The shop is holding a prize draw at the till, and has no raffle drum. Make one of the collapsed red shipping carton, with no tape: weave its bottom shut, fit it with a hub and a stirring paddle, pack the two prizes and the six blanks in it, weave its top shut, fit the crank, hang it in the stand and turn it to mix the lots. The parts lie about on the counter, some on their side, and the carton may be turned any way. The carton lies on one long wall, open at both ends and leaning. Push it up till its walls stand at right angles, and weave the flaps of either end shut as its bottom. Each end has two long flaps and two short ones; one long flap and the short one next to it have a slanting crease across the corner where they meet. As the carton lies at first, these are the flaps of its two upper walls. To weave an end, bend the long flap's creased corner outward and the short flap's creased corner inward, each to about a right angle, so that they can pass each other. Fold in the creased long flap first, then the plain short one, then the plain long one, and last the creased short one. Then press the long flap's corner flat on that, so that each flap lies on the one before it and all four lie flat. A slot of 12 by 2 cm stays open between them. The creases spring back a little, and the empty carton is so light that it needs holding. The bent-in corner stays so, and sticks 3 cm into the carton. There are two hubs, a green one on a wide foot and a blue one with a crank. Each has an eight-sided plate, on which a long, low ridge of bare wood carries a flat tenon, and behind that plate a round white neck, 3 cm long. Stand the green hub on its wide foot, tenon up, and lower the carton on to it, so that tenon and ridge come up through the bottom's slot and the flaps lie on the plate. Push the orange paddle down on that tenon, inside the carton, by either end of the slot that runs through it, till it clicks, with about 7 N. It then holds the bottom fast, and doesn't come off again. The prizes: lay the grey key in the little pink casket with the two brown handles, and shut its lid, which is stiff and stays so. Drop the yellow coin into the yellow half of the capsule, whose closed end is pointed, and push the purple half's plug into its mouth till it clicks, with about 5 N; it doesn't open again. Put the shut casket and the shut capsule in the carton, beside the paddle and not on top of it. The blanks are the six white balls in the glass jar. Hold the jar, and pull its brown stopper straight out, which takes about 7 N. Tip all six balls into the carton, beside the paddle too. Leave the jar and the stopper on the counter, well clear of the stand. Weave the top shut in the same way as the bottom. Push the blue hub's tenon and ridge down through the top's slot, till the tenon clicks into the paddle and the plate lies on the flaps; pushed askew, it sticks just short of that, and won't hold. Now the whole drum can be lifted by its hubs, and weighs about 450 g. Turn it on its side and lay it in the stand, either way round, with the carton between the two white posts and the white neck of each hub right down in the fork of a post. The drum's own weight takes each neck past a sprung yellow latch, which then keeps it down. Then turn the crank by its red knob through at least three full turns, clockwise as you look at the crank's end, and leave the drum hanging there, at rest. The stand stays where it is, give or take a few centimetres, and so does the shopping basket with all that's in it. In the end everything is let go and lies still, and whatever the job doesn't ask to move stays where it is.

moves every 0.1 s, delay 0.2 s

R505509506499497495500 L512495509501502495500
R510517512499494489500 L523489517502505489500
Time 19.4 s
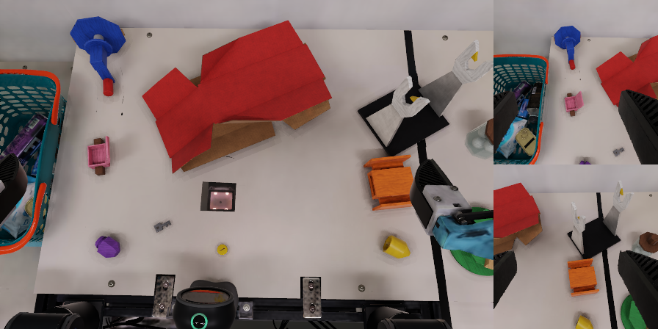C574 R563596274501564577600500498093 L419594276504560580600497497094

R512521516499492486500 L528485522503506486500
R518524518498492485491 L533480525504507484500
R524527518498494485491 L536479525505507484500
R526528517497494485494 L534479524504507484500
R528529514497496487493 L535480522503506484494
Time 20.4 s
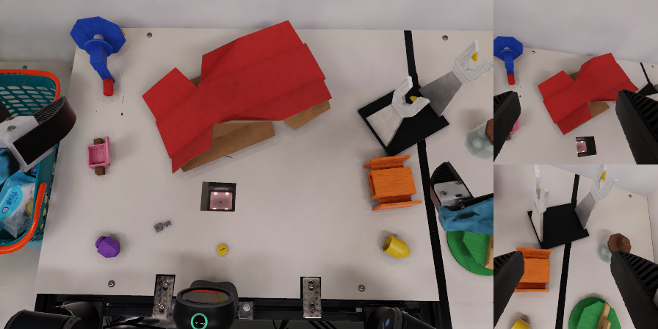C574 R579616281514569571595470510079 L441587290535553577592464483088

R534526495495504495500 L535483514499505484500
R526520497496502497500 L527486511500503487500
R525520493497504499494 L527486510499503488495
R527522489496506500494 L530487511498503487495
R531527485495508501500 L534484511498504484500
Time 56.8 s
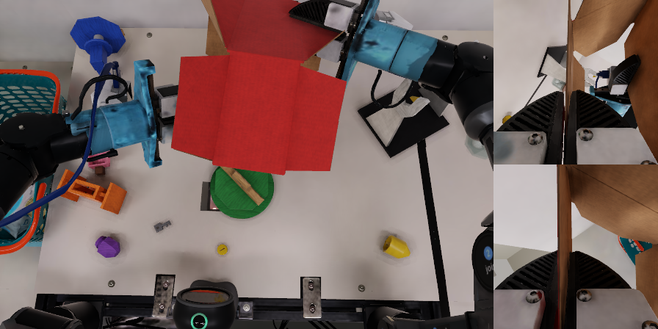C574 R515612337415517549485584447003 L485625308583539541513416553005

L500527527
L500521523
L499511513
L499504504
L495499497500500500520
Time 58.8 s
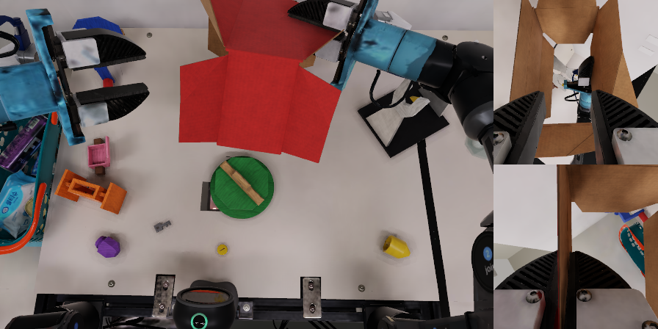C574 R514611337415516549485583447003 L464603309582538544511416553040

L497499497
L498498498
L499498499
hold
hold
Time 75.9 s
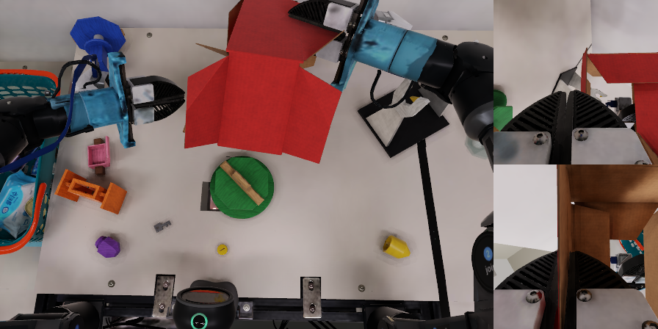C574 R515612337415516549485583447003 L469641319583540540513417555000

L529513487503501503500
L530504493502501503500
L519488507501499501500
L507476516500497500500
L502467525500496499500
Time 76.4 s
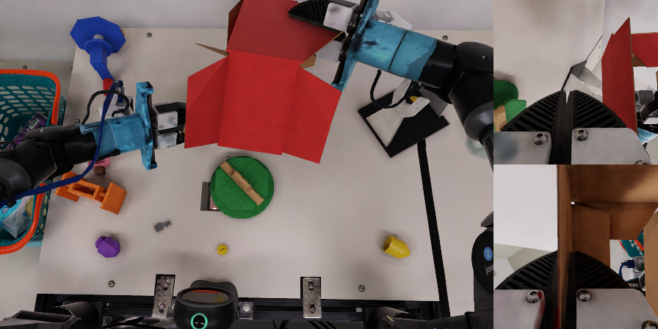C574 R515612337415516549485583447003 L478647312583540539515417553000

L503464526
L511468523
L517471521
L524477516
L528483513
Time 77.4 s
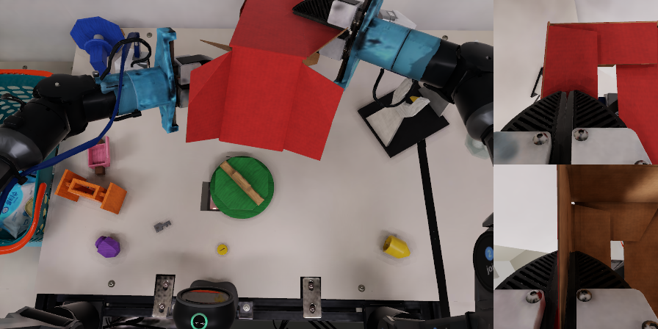C574 R516611338416516551484584447003 L490630324581540542513417554000

R496499497 L481492494
R497499498 L472491491
R502499501 L468488485
R506500504 L465487482
R506501504 L472489483
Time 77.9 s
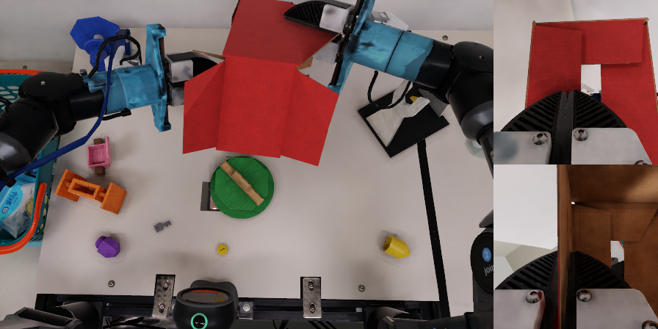C574 R513611336413516547487584447003 L485626323582538542512416553000

R506500504 L478483474
R505500504 L481477465
R504501504 L482471456
R503501503 L482468453
R502500502 L486468453
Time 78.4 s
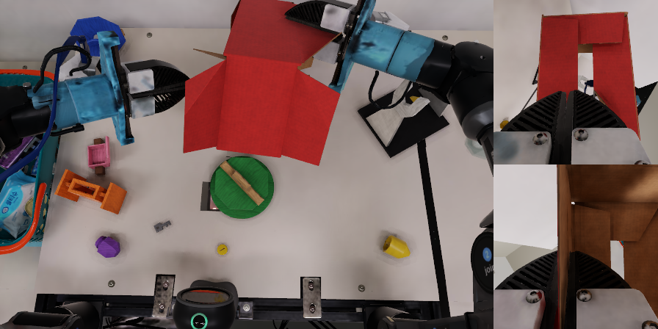C574 R513611336414516548486583447003 L474617313582538542512415552000

L491468453497500502500
L498469454497499502500
L503468454497499501500
L503477471
L502487486
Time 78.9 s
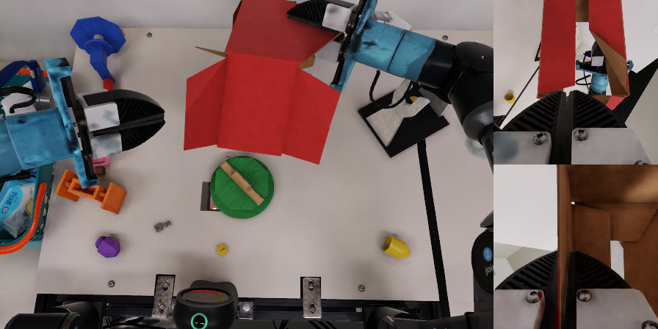C574 R514612337414516549486583447003 L470603293583538541512416553000

L500496498
L499499503
L499499503
L499498503
L499498503
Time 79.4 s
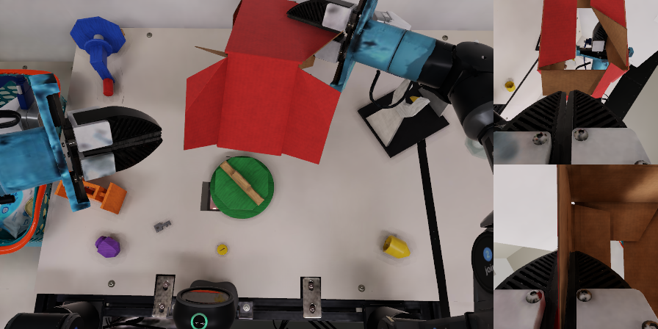C574 R514612337414516549486583447003 L471598287583539540512417554000

L499499502
L500500502
L500500502
L500500502
L499500502
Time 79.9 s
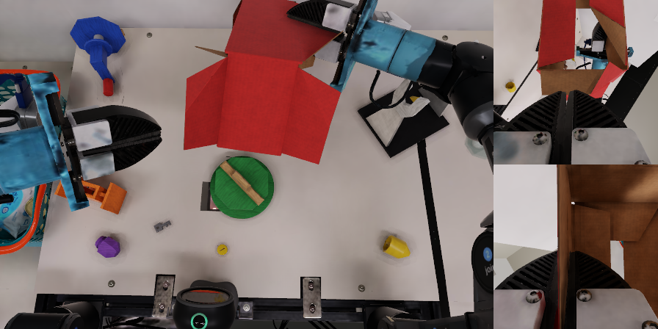C574 R514612337414516549486583447003 L471598287583539540513417554000

L499500502
hold
hold
L510496492
L521491482
L518491483
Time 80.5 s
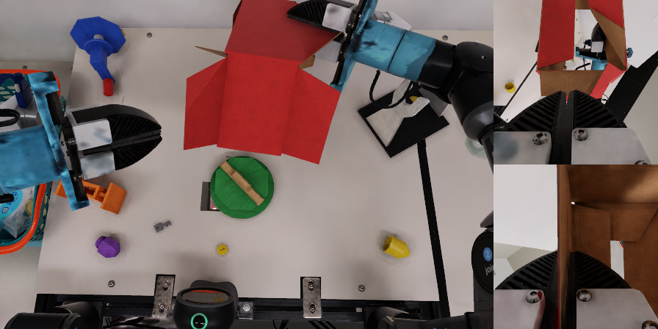C574 R514612337414516549486583447003 L471598287582539541513417554000

L519495492501498499500
L521501502
L526507509
L527514514
L511519521
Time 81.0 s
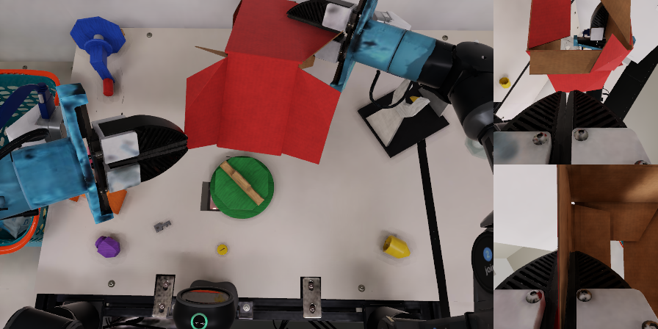C574 R514612337414516549486583447003 L480595283583538542512416553000

L494521525
L482520526
L477519525
L483521524
L488523525
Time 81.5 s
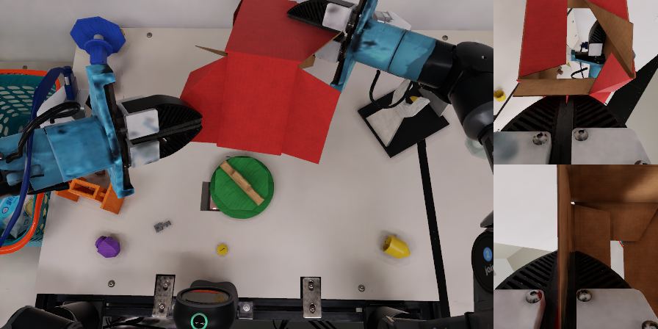C574 R514612337414516549486583447003 L481601293581538544511416552000

L499524523
L507523519
L514519514
L519516511
L523512506
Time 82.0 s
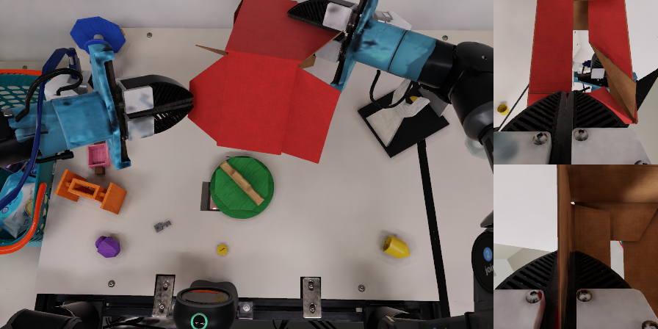C574 R514612337415517549485583447003 L478609303581539543512416553000

L525509503
R498500499 L526507500
R497500498 L527506498
R496500498 L521503496499503499500
R496500498 L513501496499503499500
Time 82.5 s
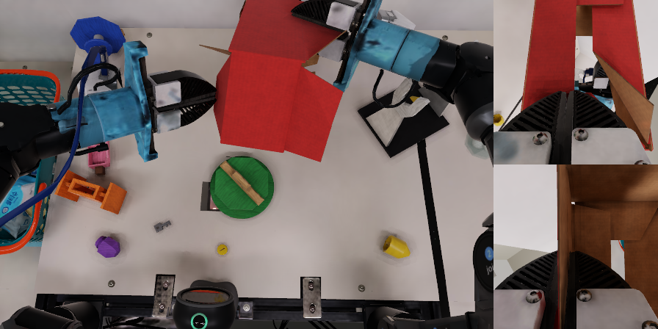C574 R516612338415517550485584448003 L486614307580539545512416553000

R497500498 L493497497
R497500498 L478494497
R497500499 L480494495499503499500
L477493495
R504501502 L477491495
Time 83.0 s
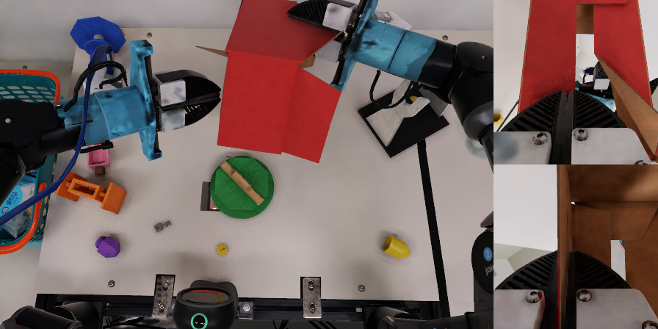C574 R514611337414516549485583446003 L485614308581539544511417554000

R504501502 L477490494501503500500
R503501502 L483491495
R503501502 L487493494
R503501502 L488493495
R503501502 L488493494501503500500
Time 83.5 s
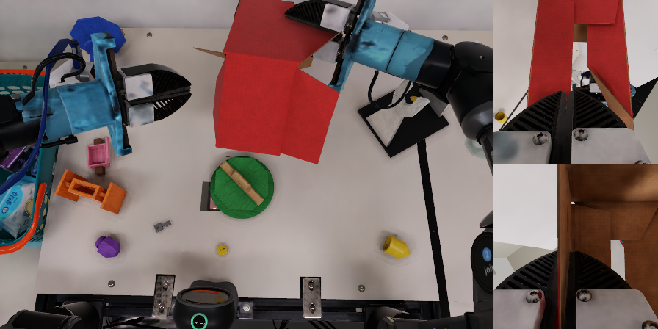C574 R513611336414516548486583446003 L476612309581539544511417555000

R502501502 L489493495
R502501501 L491494494
L492495494
L492495494
L492494495
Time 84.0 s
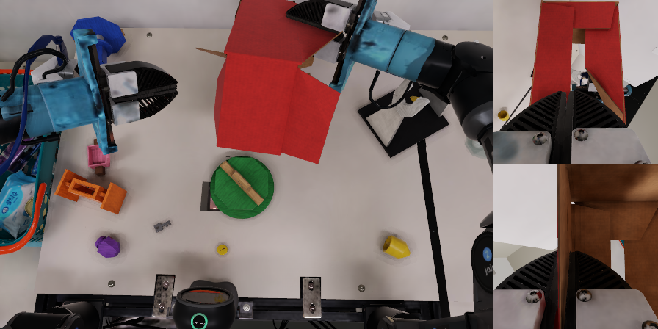C574 R514611337414516549486584447003 L471611309581539543511417555000

L495495495
L498496494
L500497494
L500497494
L500497494
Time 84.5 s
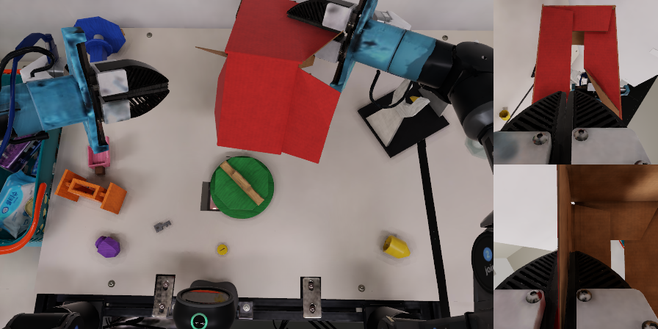C574 R514611337414516549486584447003 L469610309581539543511417554000

L501497494
L501497495
L500498497
hold
hold
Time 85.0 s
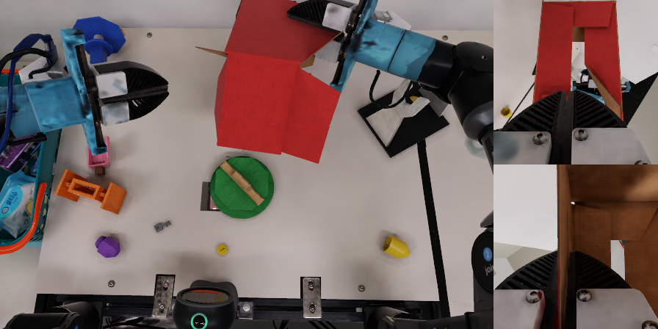C574 R514611337414516549486584447003 L469609308582539542512417554000

hold
hold
L504485514
L507470528501499500500
L513460537
L519460537
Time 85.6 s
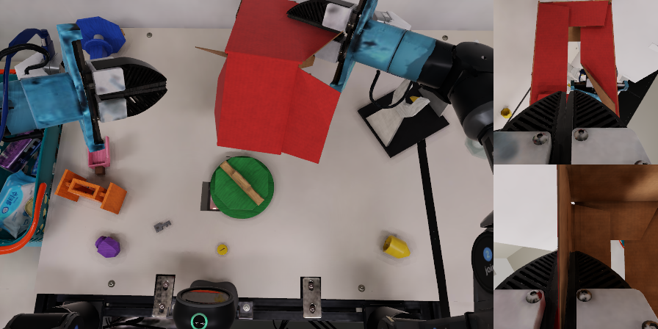C574 R514612337414516549485583447003 L469606310582539543513416552000

L528471528497499499500
L533481519496499499500
L534497506496500499500
L529507501497498499500
L515518492498498500500
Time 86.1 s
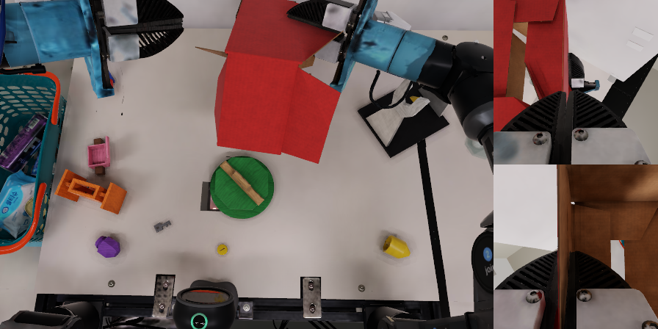C574 R514612337414516549485583447003 L478591320582538542513415551000

L503525485498497500500
L499527480
L501524478
L509520480
L516516483
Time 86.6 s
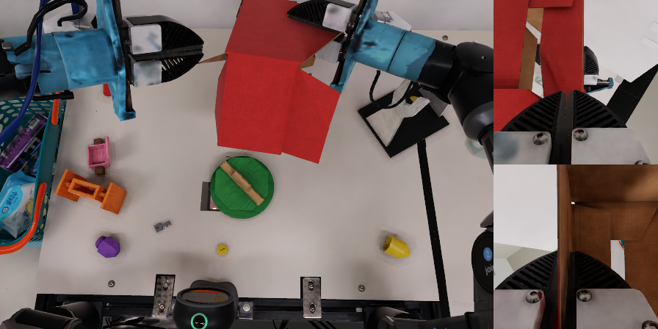C574 R514612337414516549486584447003 L482598314581540542514416553000

L521510489
L524507493
L503504496499499498514
R498499499 L482503496498500498510
R498499499 L480502496498500499507
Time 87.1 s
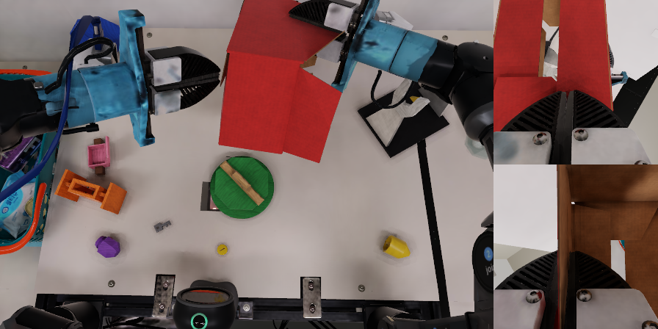C574 R515612337415516550485584447003 L488603309581539544513415552002

L476501497498500499510
L476501497498500499510
L475502497498500499506
L484502497
L488502497499500499510
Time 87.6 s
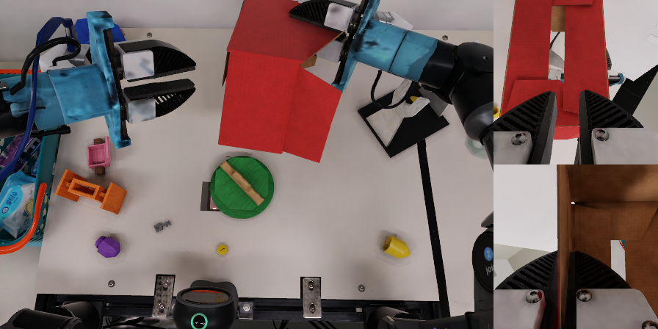C574 R515612337415516550485583447003 L478602308581539544513416552020

L489502498499500499510
L489502498498501499506
L489502499
L491501499
L492500500
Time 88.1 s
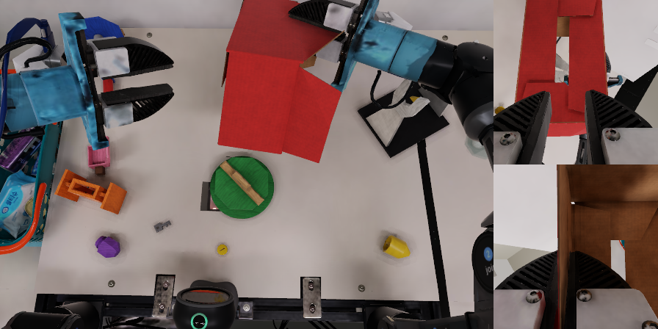C574 R515612337415516549485583447003 L472602307581540543513416552030

L492500500
L492499500
L495499500
L499498501
L501498501
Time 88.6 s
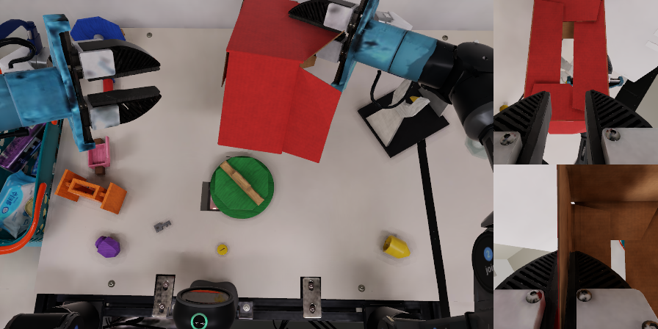C574 R515612337415516549485583447003 L468603307581540543514416553030

L501498501
L501498501
L501498501
L501499501
hold
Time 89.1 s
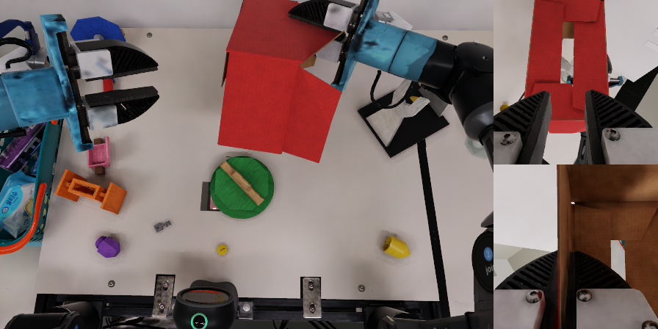C574 R515612337415516549485583447003 L468602307581540543513416553030

hold
hold
hold
R495500492505496494498 L497510495505502505500
R490500485509492488498 L494519490510504510500
R485501478512489484498 L492526486514506514507
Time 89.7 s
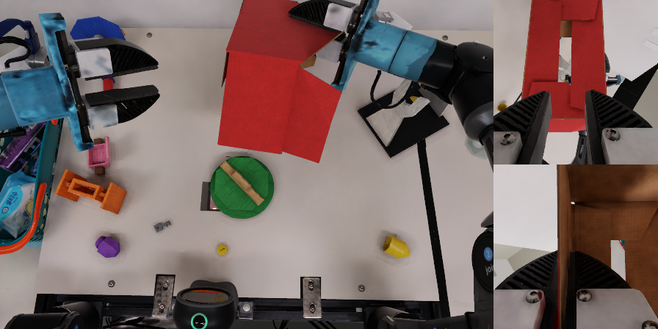C574 R515612337415517549486583447003 L468602307582539543513416553030

R484500475513487482498 L491529485516506515507
R484501474513487482498 L489530485517506516508
R485502475513487482498 L488530486517506517505
R486503476513487482498 L488530487518506517506
R486504476513487482498 L488530486518506517500
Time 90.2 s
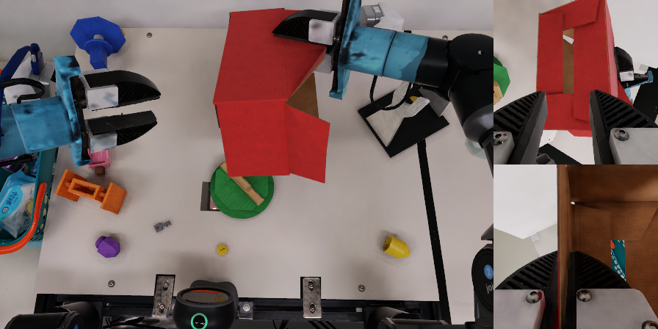C574 R508612329412528539511591459003 L466611300579544542531411534039

R486504477514487481498 L488530486517505517506
R486505477514488481498 L488530486517505517500
R487506477514488481498 L488530486517506517506
R488507478514488482498 L488531486517506517500
R489507481515489482498 L488530486517506517505
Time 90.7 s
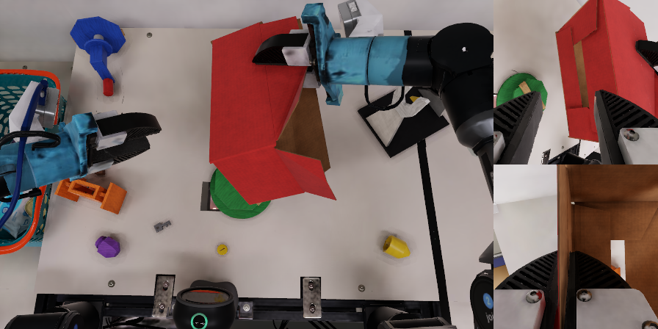C574 R501613318414543528539590479003 L462622294574549546551414509047

R489508482515489482498 L488530486517506517500
R489508483515489482498 L488529486517506517506
R490508484515489482498 L488529487517506517500
R490508485516490482498 L488528487517506516506
R490509486516490482498 L488527487517506516500
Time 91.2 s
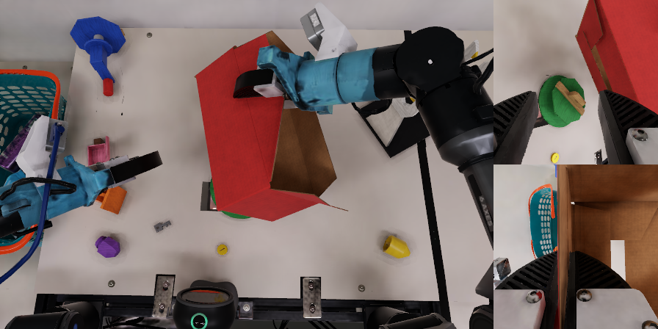C574 R495617307422559519561580502003 L458633287568553550568428484056

R490509487516490483498 L492518491512503511500
R489509487516490483498 L495510496506501506500
R489509487516490483498 L496504500502499502500
R489509488517490483498 L497502501
R489509489517490484498 L498502500
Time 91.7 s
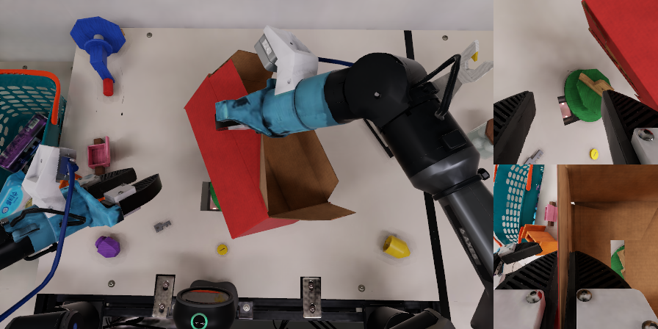C574 R489622297434574516575560528003 L455640283564554555576443468060

R488508489517490484498 L499503500
R488509489517490485498 L499502500
R488510489517490485498
R488509492516491486498
R490509494514492487498
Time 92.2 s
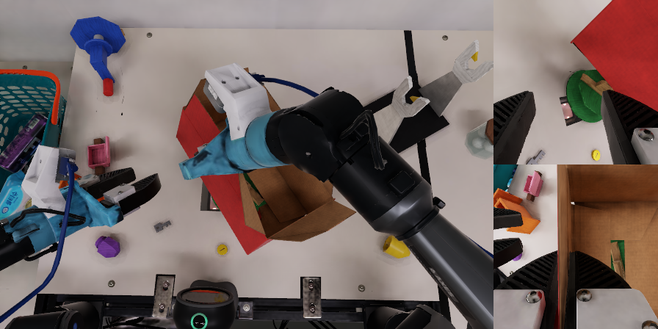C574 R483627287450585519579535551003 L455641283563554556576444468060

R491508496512494490498
R494506502509496494498
R495506503508497495498
R494507503507497495498
R494508503507497494498
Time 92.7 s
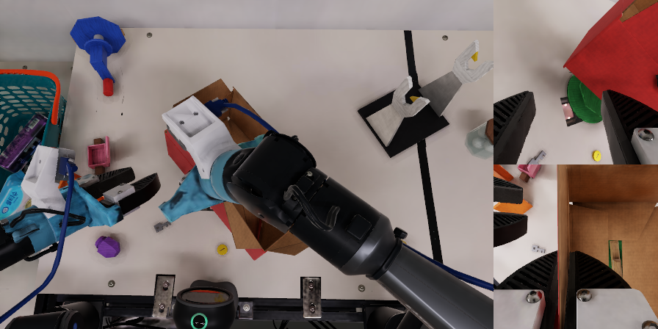C574 R479630281460588525575516564003 L455641283563554556576444468060

R494508502506497494498
R495507503506497495498
R495506503506497495498
R495505503506498496498
R496503505505499497498
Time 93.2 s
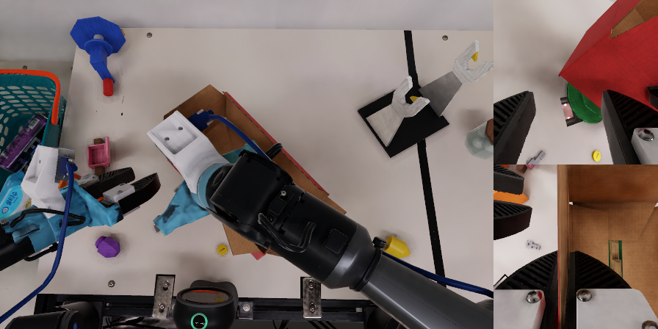C574 R477632279465590527573508568003 L455641283563554556576444469060

R498502507504500498498
R499501508503500499498
R499500508
R498500508
R498500508
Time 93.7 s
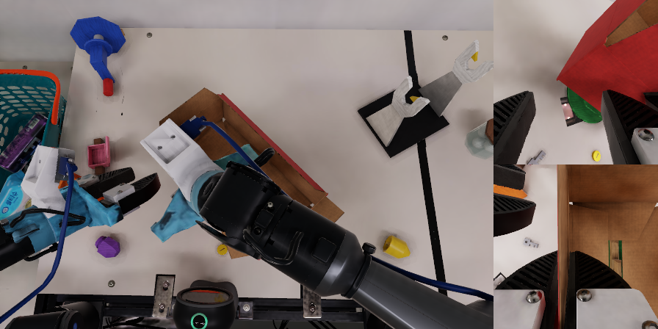C574 R476633278467590529572504569003 L455641283563554556576444469060

R498500506
R498499505
R498498503
R498499502
hold
hold
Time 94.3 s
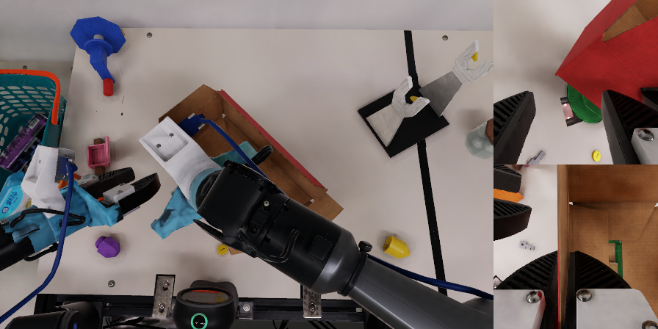C574 R476634280468590531572502570003 L455641283563554556576444469060

hold
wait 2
R501502501 L492502495498500507500
R502504503500501500498 L483504489495500514500
R501504502 L477505486493501519493
R502504501 L476505484493502521493
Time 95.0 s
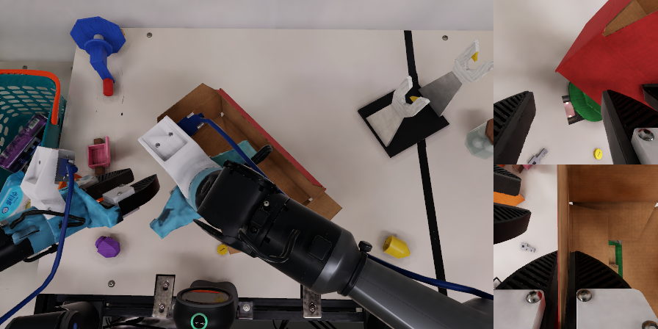C574 R476633280467589531572502570003 L453642282561557555578446469060

R503512500 L477505482492503521492
R503520500 L477505481492503521495
R503526500 L476505481492502521494
R502526500 L475504482492502522500
R502523500 L475504484492501521494
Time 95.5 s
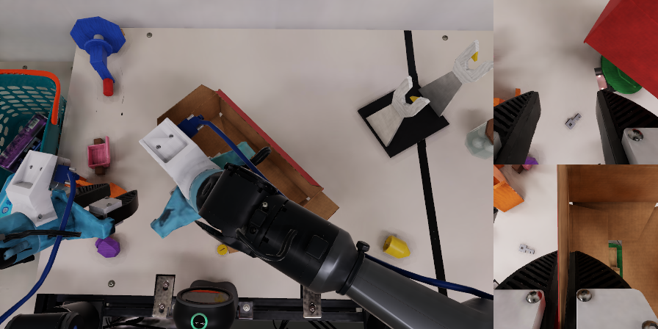C574 R475636280466589532571502570003 L444644276543577548590467472050

R502518500 L477503486493501518495
R502515500 L481502489495500515500
R502510500 L488500493497501510500
R502509500 L490499495498501508500
R503509499 L491498496498501507500
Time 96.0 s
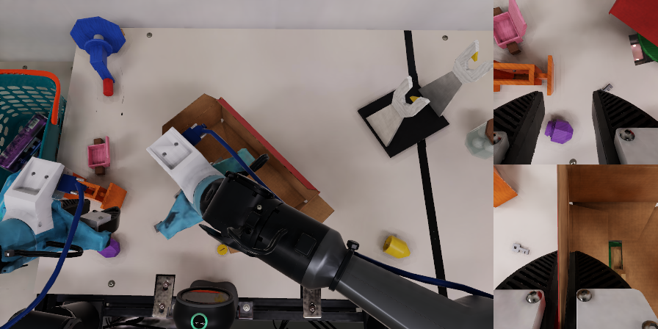C574 R475643280467589532571502570003 L436646270523589539595488472043

R503510499 L491498495498501507500
R503510499 L491499495498500507500
R503510499 L490499495497500508500
R503510499 L490499495498501508500
R503509499 L492498497498501506500
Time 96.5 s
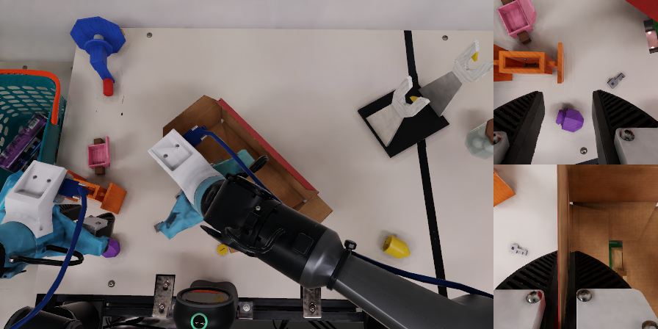C574 R475645281467589532571502570003 L433647268515592536596495472043

R503508499 L495498499499500504500
R503508499 L498497500
R503508498 L499497501
R503507499 L499497501
R503506499 L498497501
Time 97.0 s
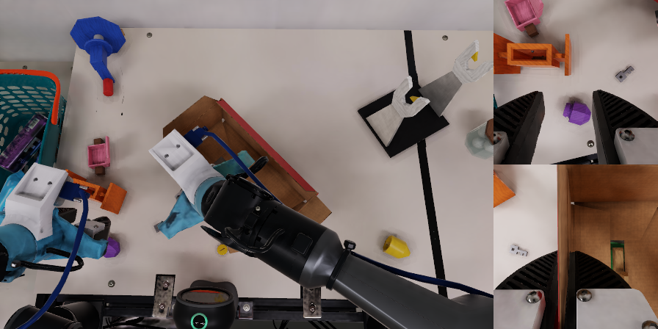C574 R475645281466588532572502569003 L431647266510593534596500472043

R503505499 L499498501
R503505499
R503505499
R503504499
R503504499
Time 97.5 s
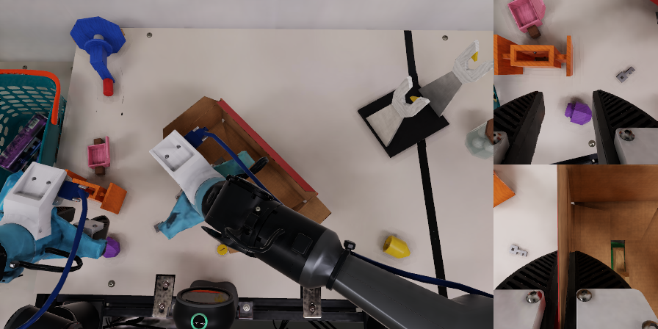C574 R475646281466588532572502569003 L430646267510593535596501472043

R503504499
R504503498 L500514505499500500485
R504501498 L500528511499500500485
R505501497 L500533512499501500492
R505501497499500499516 L500532512
R505501497499500499516 L502529512
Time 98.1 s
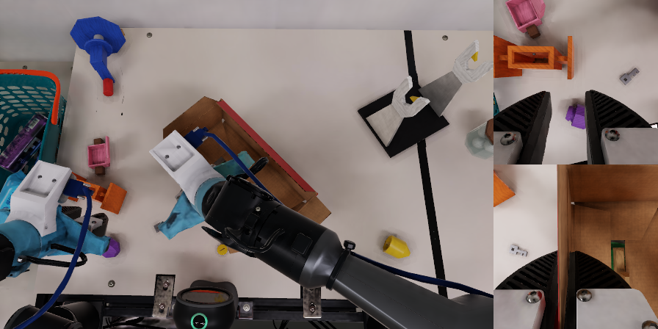C574 R475646281466588532572502569003 L430650268509594534596501472029

R507486495499501499512 L503524510
R506466494 L503520508
R505459494 L503515505
R504449493501500504500 L502510503
R504445491502499504500 L502507501
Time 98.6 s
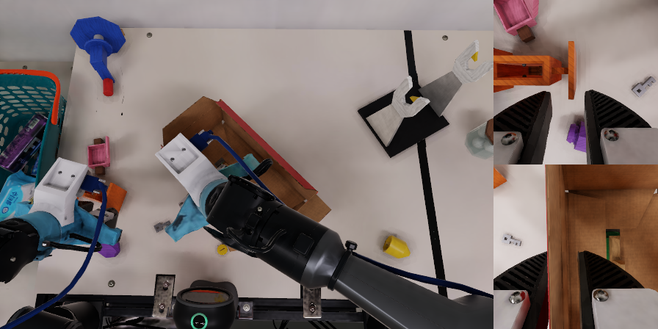C574 R479646279471591530572500569018 L430659272509594534596502471028

R504450490501499504500 L501505500
R505449490502499506500 L501504500
R506447489503499507500 L501504500
R505451490504499508500 L501504500
R511464505503499506500 L501504500499499499472
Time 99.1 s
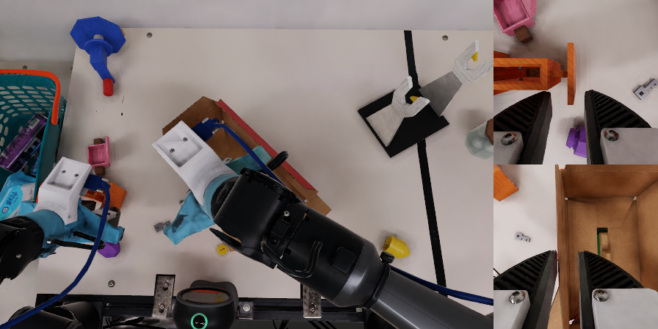C574 R482631277469590531573501569018 L430661272509594533596502471028

R517477518502499505500 L500502500499499499472
R522485527502499503500 L500501500500500499485
R515497528502500503500 L500491500
R505509527502499504500 L500481499
R498512521502499504500 L500476499
